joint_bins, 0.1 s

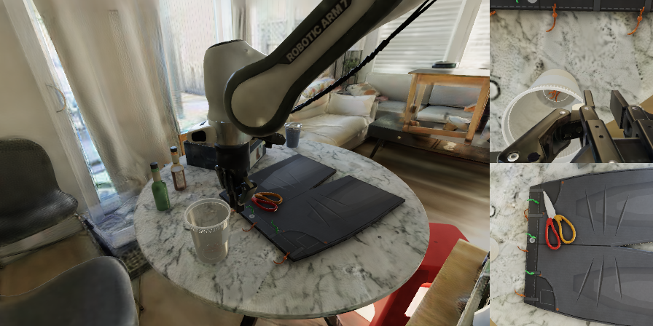R joints 6 11 22 -123 -6 133 -57, 497 259 169, -1 -1 -100, -100 2 1, 24. Camera 112 516 515, 72 -53 -45, -61 -79 -3

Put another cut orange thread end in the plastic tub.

127 121 127 118 132 131 124 70
